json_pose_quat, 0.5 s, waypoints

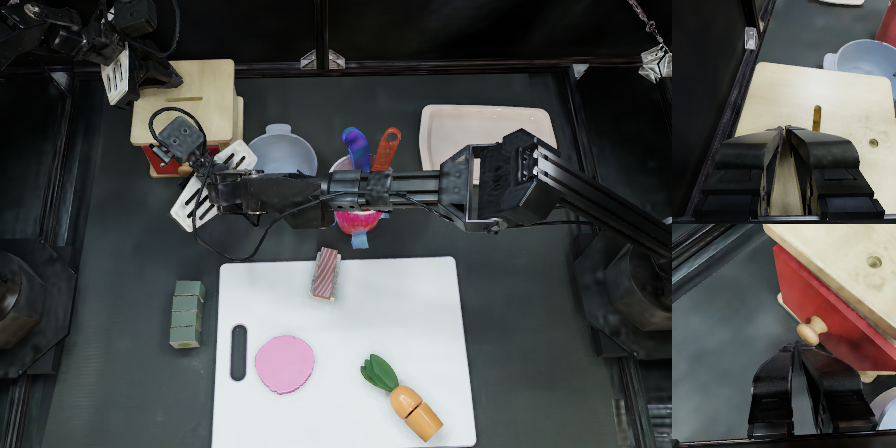R 188 213 41, 46 57 -68, 78 -63 -1, 0. L 326 225 122, 14 -70 -70, -98 -18 -1, 0. Camera -279 8 909, 41 -2 -91, -3 -100 1
{"right": {"position": [0.188, 0.213, 0.041], "rotation": [0.176, -0.828, -0.391, -0.360], "gripper": 0.000}, "left": {"position": [0.326, 0.225, 0.122], "rotation": [0.243, 0.707, -0.591, 0.303], "gripper": 0.000}}

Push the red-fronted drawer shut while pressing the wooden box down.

{"right": {"position": [0.198, 0.215, 0.046], "rotation": [0.176, -0.826, -0.393, -0.364]}, "left": {"position": [0.321, 0.231, 0.114], "rotation": [0.238, 0.711, -0.593, 0.294]}}
